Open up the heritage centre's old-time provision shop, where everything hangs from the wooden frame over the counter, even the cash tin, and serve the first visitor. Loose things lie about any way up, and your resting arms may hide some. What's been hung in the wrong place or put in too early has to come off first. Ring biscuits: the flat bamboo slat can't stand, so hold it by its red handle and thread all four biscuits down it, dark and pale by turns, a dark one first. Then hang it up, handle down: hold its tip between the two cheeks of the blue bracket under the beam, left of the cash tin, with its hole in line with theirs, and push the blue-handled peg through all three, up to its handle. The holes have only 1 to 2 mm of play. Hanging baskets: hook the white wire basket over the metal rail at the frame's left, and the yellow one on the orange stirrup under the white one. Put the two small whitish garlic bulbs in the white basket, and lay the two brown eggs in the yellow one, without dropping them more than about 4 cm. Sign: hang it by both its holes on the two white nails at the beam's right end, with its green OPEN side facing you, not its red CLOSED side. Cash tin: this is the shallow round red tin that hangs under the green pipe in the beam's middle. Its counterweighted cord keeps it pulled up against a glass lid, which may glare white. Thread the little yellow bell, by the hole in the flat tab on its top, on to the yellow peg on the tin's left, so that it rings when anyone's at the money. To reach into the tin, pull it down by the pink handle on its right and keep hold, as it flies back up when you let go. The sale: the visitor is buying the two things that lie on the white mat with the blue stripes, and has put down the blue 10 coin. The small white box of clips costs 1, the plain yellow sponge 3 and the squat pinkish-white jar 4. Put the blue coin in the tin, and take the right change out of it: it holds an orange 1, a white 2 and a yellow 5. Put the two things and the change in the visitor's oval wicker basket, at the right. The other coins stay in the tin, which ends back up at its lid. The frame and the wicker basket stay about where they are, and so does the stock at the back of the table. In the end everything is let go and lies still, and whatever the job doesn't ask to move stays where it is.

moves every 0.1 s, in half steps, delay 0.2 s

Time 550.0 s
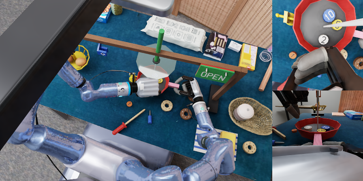C569 R556752349404516524525500597017e578686258 L522741340506599509600495496040e435656339

L514506514507504502500
L510506509504504501500
L510504509504504501500
L510506509504504501500
L510506509504504501500
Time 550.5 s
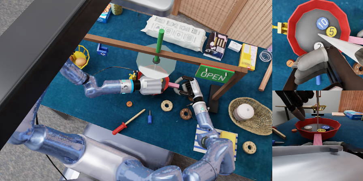C569 R556752349404516524525500597017e578686258 L525742344506599515599496491040e437657339

L507506508
L504502505
hold
hold
hold
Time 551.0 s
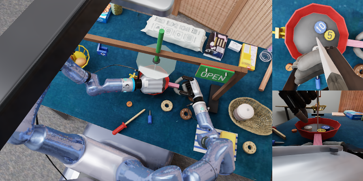C569 R556752349404516524525500597017e578686258 L526743346506598517599496489040e438658338

hold
L503512501502502499500
L503524501
L498530505
L498524507
L498518507
L499510504
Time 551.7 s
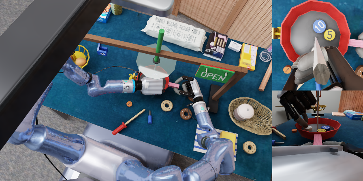C569 R556752349404516524525500597017e578686258 L527748346506598518599496487040e439661338

L499510504
L499512503
L499514503
L499514504
L499510504
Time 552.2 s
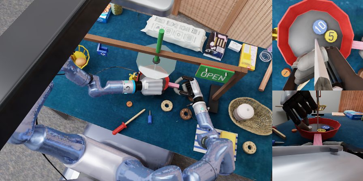C569 R556752349404516524525500597017e578686258 L527751346506598518599496488040e439664337

L499506503
hold
L497502499500500500460
L497502499500500500460
L498502501500500500479
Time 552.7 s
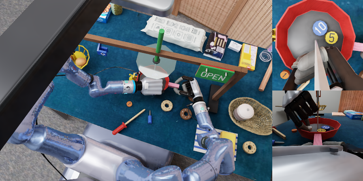C569 R556753349404516524525500597017e578686258 L527752347506598518599496488033e439665337

L500500500497500499479
L498500501497500499479
L498502501
hold
hold
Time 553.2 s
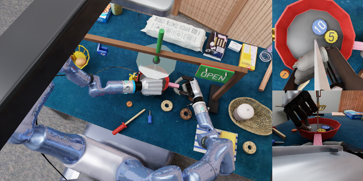C569 R556753349404516524525500597017e578686258 L527752346507598517599496487027e439665337

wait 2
L497478497
L497454492
L486444480500498500490
L471450466500496500490
L452472456496494499490
L442488457496492499490
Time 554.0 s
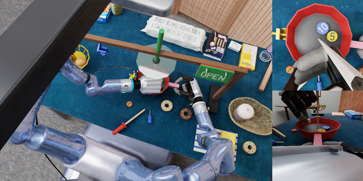C569 R556752349404516524525500597017e578686258 L524744345505598519599497489027e437659339

L433498463498492501490
L461496476
L458504485497496499490
L441506490499494498490
L426514484498494501490
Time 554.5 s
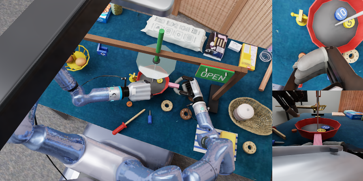C569 R556752349404516524525500597017e578686258 L512742337505598518600496494027e430658340

L430520494498492501490
L432526506500490500490
L434530511500490500490
L462520506
R498478501503500508490 L464526511500494500490
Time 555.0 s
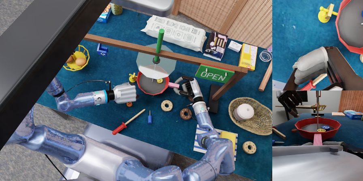C569 R556752349404516524525500597017e578686258 L496746336504598519600496500027e420663340

R498454501504500518490 L459536515499492498490
R499442503506500523490 L446550520500488500490
R499434503508500527490 L464544517502492499490
R499426503509500531490 L479540512
R500444500508500523490 L490526508
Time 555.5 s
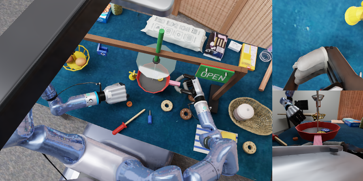C569 R556746349403506525525501597017e580684257 L485755339503598518600496507027e413670338

R500446500508500521490 L490528508
R500434500508500527490 L489534506
R500446500506500521490 L488528507
R500446500506500521490 L495512504502500499526
R500436500508500529490 L501500502500500500526
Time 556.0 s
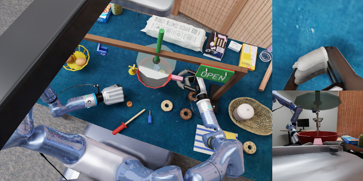C569 R556730349405481524525501597017e582680256 L481764340503598518600496508027e412677335

R500448500508500523490 L500498500500500500516
R500454500506500517490 L501498502500500500505
R500454500504500518490
R503456501504500516490
R502468499502500512490
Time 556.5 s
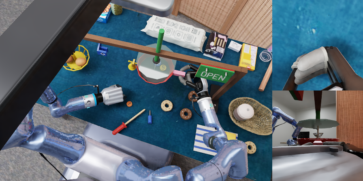C569 R556715349411461522524500597017e584677255 L480765341503598518600496508039e411678334

R502474499503500508490
R502478499502502506490
R502482499500502506490
R503486501
R503488501499500504490
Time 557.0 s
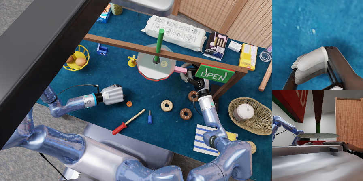C569 R556708349414453522524500597017e585674254 L480765341503598518600496508039e411678334

R502488499
R502486499501500504490
R503490501
R503496501
hold
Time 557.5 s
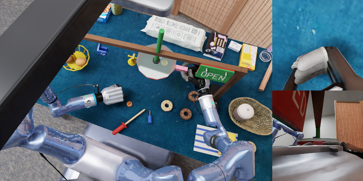C569 R556704349416450521524500597017e586672254 L480765341503598518600496508039e411678334

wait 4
R502500499501500502534 L499490498
R502500499501500502534 L499478496
R497530497500500494520 L501474496
R489560493500498487505 L501476497
R486570490500496487500 L501480497
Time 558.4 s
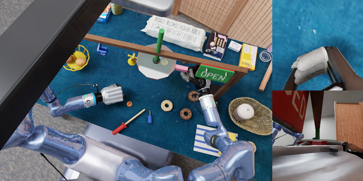C569 R556704349416450521524500597036e586672254 L480763341502598518600496508040e411676335

R471556485501492478505 L499478498
R455544482500490466505 L497474499
R451538482500488464505 L492474501497498499500
R451536484500488464500 L487474500
R451538484499488462500 L484478502497496499500
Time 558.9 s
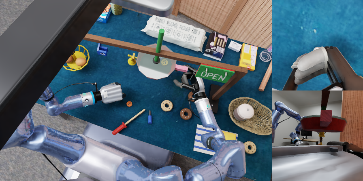C569 R551718347407467518520495598039e583679255 L480758340502598518600496508040e410672337

R451538482500488464500 L481482501497494497500
R453538481500490464500 L475486503495494498500
R451536482500490464500 L474488505496494499500
R454532485500490466500 L474488505497494499500
R454534485498490467500 L474488503495494498500
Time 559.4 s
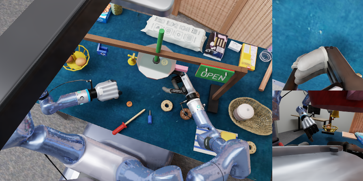C569 R538729343400505507507489599040e585674255 L475752341503599515599495513040e406666338

R454534485498490465500 L472488506495494498500
R452534486500490464500 L472488506497494499500
R452532486500490466500 L474488503496494499500
R451532484499490468500 L474488505495494498500
R451534484498490467500 L474488505497494497500
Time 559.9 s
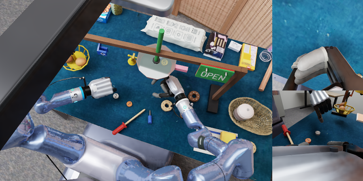C569 R527738339408540499493488599040e586672256 L468749343504599511598494518040e402663337

R449534482498492467500 L474490505497494499500
R447532483497492469500 L474488505496494499500
R447532483498492471500e479504546 L474488505496494499500
R468518488498496484500 L484494502
R471518489497496486500 L485494501497496499500
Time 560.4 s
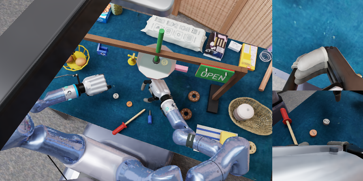C569 R515747336428569492481492598040e583674258 L462746344505600508597493523040e398658337

R473524491500494477500 L484492502
R463522486499494481500 L482492504497496499500
R480512492498498490500 L489496500
R485510493499498492500 L492496501
R485512493500496489500 L492496501499498498500
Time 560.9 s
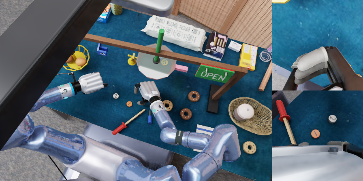C569 R508753334442580488475496597040e578675268 L459744345505600506596493527040e396656336

R479512490498496490500 L490496502
R485510493500498489500 L492498501498498501500
R486508492499498492500 L492498501
R486510492500498494500 L494498500
R487510494501496491500 L494498500500498500500
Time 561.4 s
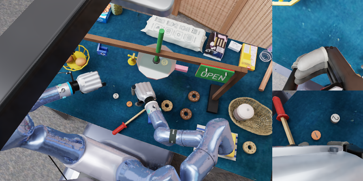C569 R505755333450586487473499596040e574676273 L457743346506600505596493528040e395655336

R489508493500496494500 L496498499
R494504496 L496500499
R496502495
R497502497
hold
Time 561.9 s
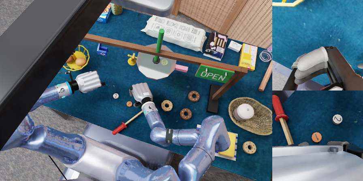C569 R503756332454588487471500596040e572677275 L456743346506600504595493529040e395654335

R499502496
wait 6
R492512496
R485524495
R485528495
R489522498
R490516497
R495508498
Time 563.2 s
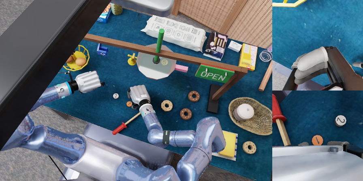C569 R501761331454588486471500596040e570680275 L456743346506600505595493529040e394654335

R497508499
R496512499
R493514498
R493512498
R496510499
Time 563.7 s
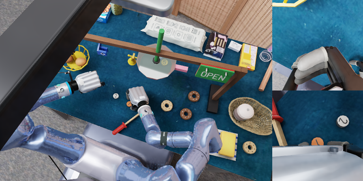C569 R499764330454588486471500596040e568684275 L456743346506600505595493529040e394654335

R497506499
hold
R500500500499502498460
R500500500499502498460
R498498501500500500478
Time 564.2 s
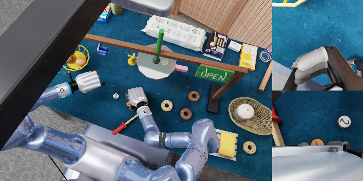C569 R498766330455588486471500596034e567685274 L456743346506600505595493529040e394654335

R498498501501500502478
R498498501500500500478
hold
hold
hold
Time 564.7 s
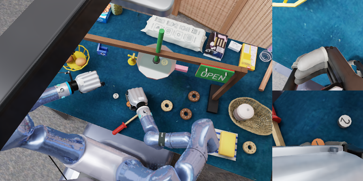C569 R498766330455588486472500596027e567685274 L456743346506600505595493529040e394654335

hold
R527462499
R554424497
R571434495503510503490
R567462486505518507490
R566474478505520507490
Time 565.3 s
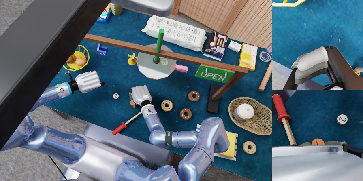C569 R503758329455588486471500596027e572678274 L456743346506600505595493529040e394654335

R543482489503512503490
R543488491501512502490
R558486485501516502490
R575486483501522502490
R545490488499514503490
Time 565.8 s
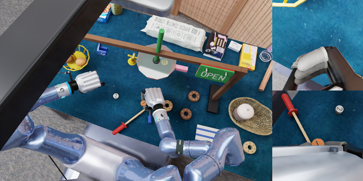C569 R518751326449586496486496599027e581674264 L456743346506600505595493529040e394654335

R545496490498512501490
R561498486496516499490
R577498483495522498490
R545498488497514499490
R545502490497514497490
